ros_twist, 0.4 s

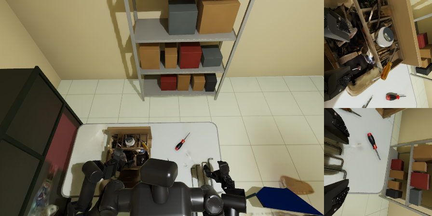R 267 -335 189, 79 20 -58, 25 -97 1, 82. L 306 244 158, 55 -28 -79, -40 -92 5, 61. Camera -112 -24 1392, 57 2 -82, 0 -100 -2

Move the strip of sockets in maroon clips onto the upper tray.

right_twist: {linear: {x: 0.000, y: 0.000, z: 0.000}, angular: {x: 0.00, y: 0.00, z: 0.00}}
right_gripper: {position: 0.082}
left_twist: {linear: {x: 0.025, y: -0.045, z: -0.012}, angular: {x: 0.03, y: 0.13, z: -0.07}}
left_gripper: {position: 0.055}
